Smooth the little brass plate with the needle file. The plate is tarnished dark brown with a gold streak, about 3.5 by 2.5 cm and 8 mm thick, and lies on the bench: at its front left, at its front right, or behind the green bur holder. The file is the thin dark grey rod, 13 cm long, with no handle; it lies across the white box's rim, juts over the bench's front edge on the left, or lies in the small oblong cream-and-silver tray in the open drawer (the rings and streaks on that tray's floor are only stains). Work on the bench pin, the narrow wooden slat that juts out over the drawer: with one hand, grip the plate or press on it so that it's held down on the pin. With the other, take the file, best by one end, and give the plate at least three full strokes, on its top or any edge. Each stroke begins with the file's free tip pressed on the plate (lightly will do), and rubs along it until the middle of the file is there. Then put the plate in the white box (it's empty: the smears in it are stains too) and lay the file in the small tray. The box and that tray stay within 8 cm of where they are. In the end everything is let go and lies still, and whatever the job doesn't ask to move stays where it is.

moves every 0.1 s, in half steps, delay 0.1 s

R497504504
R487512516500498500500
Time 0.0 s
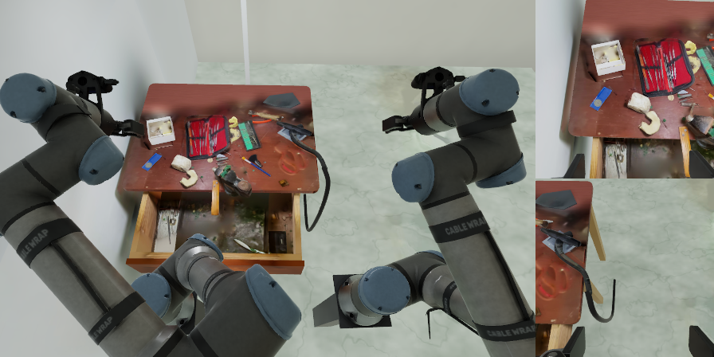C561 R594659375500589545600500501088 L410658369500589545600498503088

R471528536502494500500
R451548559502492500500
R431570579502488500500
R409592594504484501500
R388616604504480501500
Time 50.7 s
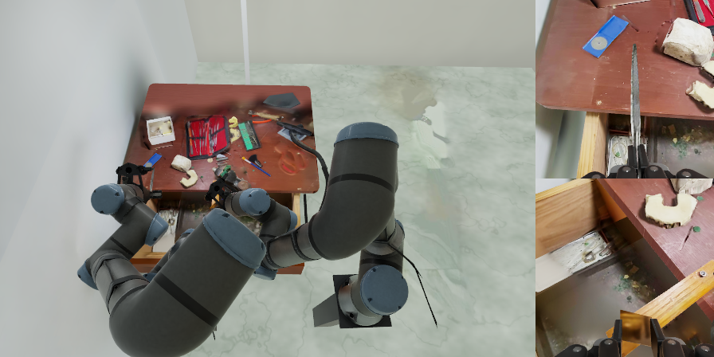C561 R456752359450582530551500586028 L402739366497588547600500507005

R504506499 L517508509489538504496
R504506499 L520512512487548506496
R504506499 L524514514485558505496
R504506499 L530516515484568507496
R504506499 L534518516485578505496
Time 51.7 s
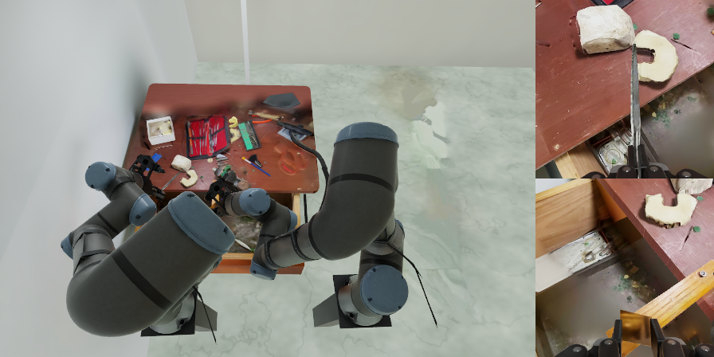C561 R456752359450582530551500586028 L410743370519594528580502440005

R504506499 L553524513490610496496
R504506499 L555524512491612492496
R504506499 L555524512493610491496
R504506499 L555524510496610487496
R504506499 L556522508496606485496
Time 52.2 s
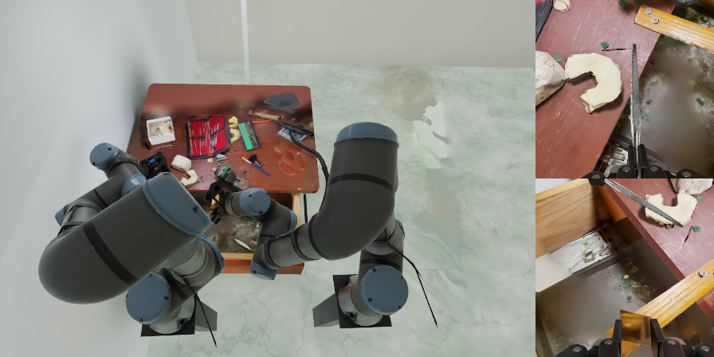C561 R456752359450582530551500586028 L418746372532594509535497406005

R504506499 L554522505499604482496
R504506499 L552520505499598482496
R504506499 L550518503499592480496
R504506499 L546518502499584480496
R504506499 L542516501501576480496
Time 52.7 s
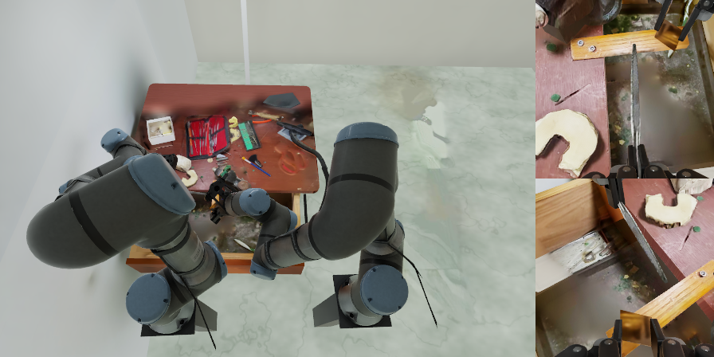C561 R456752359450582530551500586028 L426749373540591489483496401005

R504506499 L536514500501566480496
R504506499 L531512499501556482496
R504506499 L525510498500544486496
R504506499 L518508499500532490496
R504506499 L513506498499520494496
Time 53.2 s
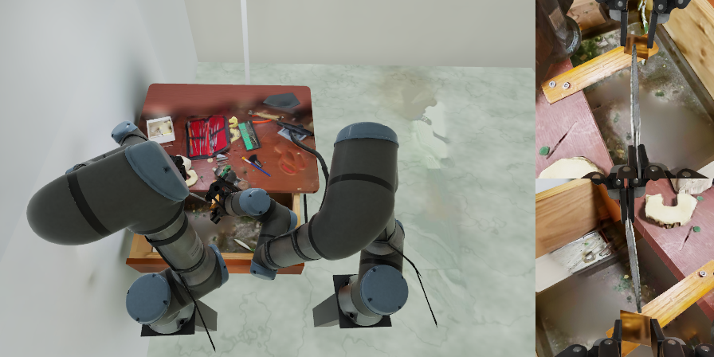C561 R456752359450582530551500586028 L431751373543587477454499411005

R504506499 L508504499501512496496
R504506499 L504502499500506498496
R504506499
R504506499
R504506499
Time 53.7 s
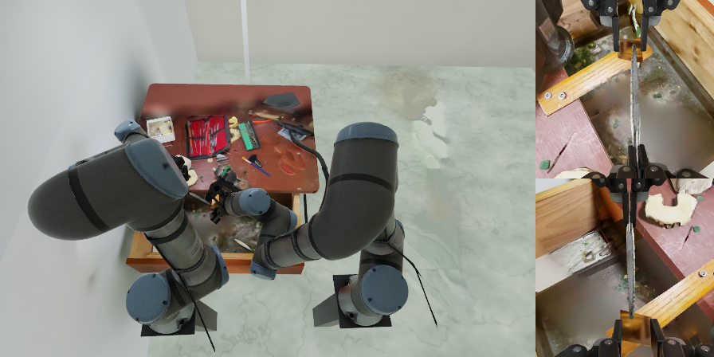C561 R456752359450582530551500586028 L432751373543587475450500413005

R504506499
R504506499
R504506499
R504506499 L499512506
R504506499 L498522512
R504506499 L496526511
R504506499 L496526510
R504506499 L501520504
R504506499 L504512501
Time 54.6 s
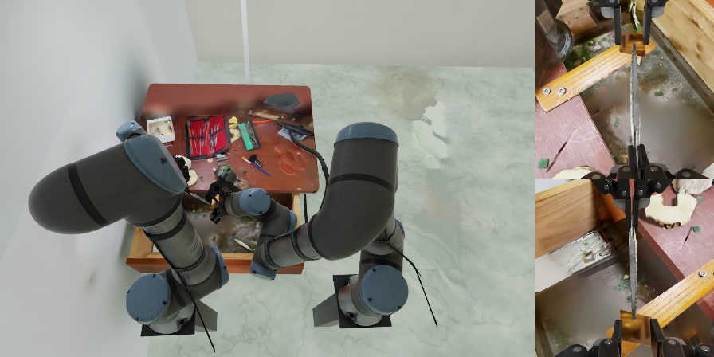C561 R456752359450582530551500586028 L431754374543587475450500414005

R504506499 L516508493
R504506499 L525504486
R504506499 L534502481
R504506499 L538498478
R504506499 L541498477
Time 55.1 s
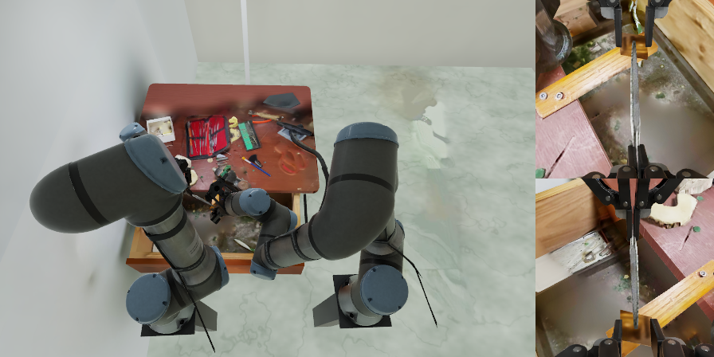C561 R456752359450582530551500586028 L435755372543586475450500414005

R504506499 L543498477
R504506499 L543498477
R504506499 L541498477
R504506499 L541498477
R504506499 L541496477
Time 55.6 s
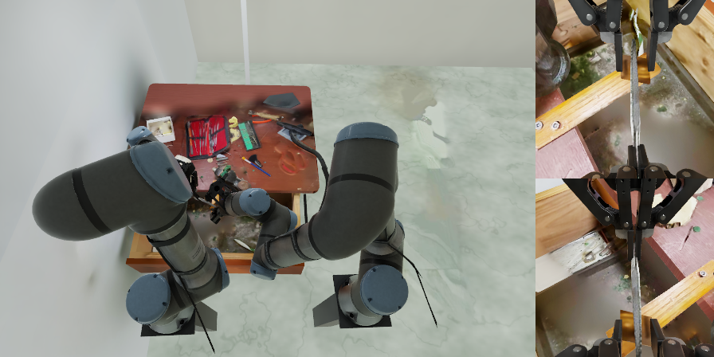C561 R456752359450582530551500586028 L441755369543586475450500414005

R504506499 L536496480
R504506499 L529496485
R504506499 L522498488
R504506499 L505496497
R504506499 L489494506
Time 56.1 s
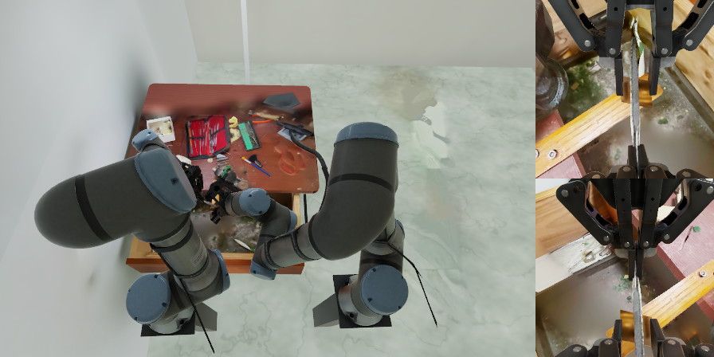C561 R456752359450582530551500586027 L445755366543587475450500414005

R504506499 L475492514
R504506499 L468490519
R504506499 L462492522502500502496
R504506499 L459496523501500504496
R504506499 L457498525503500507496
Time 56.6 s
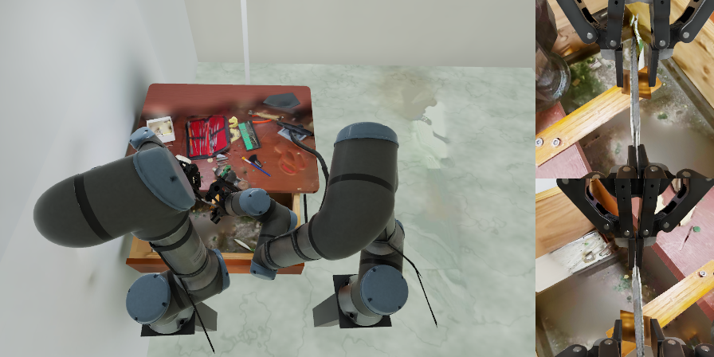C561 R456752359450582530551500586027 L442754369543587475450500414005

R504506499 L457500525505500509496
R504506499 L455500525505500509496
R504506499 L455500527507500509496
R504506499 L455500527507500509496
R504506499 L457500525505500509496
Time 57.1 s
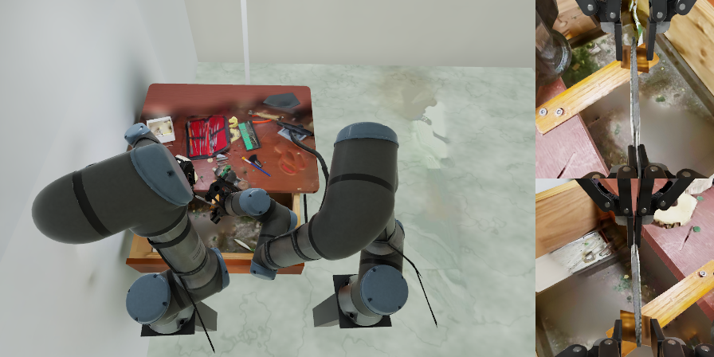C561 R456752359450582530551500586027 L435754372539589477449500414005

R504506499 L468510519503498507496
R504506499 L478522512
R504506499 L489520506
R504506499 L498516502
R504506499 L512510492
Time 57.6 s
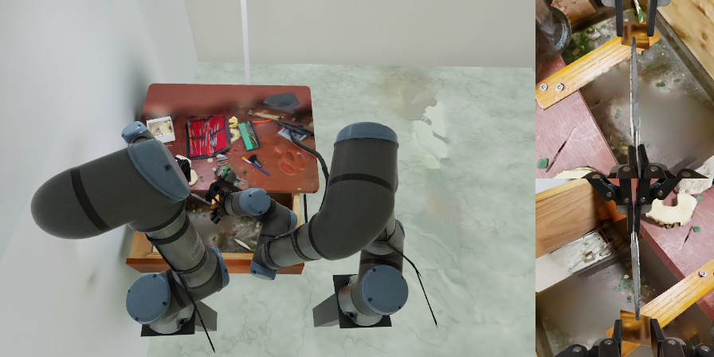C561 R456752359450582530551500586027 L432756374537590478450500414005

R504506499 L523504486
R504506499 L532500479
R504506499 L538496478
R504506499 L541496477
R504506499 L543496477
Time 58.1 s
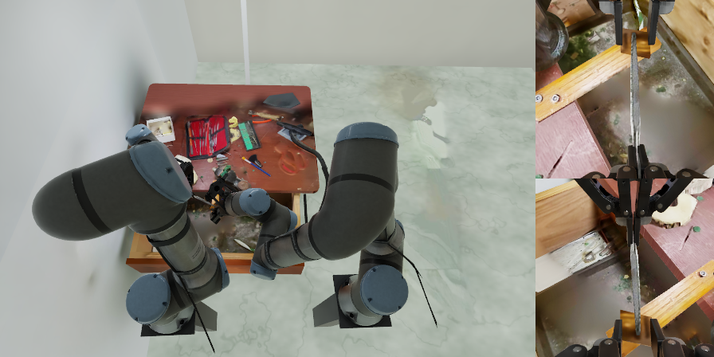C561 R456752359450582530551500586027 L436756372537590478450499413005

R504506499 L543496475
R504506499 L541496477
R504506499 L541494477
R504506499 L541494477
R504506499 L536494480
